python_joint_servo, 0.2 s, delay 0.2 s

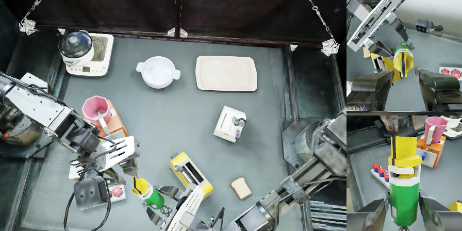R joints 42 23 1 -65 63 -76, -208 24 170, 42 73 -54, 87 -50 0, 38. L joints -24 -6 10 -3 54 50, -181 71 252, -25 -46 -85, -32 87 -38, 31. Camera -305 -25 877, 41 1 -91, 7 -100 2
right.servo_j([0.735, 0.405, 0.017, -1.138, 1.101, -1.329])
right.gripper.move(0.038)
left.servo_j([-0.427, -0.098, 0.166, -0.051, 0.948, 0.881])
left.gripper.move(0.031)

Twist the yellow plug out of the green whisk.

right.servo_j([0.735, 0.403, 0.017, -1.138, 1.101, -1.329])
right.gripper.move(0.000)
left.servo_j([-0.429, -0.068, 0.160, -0.050, 0.935, 0.860])
left.gripper.move(0.030)
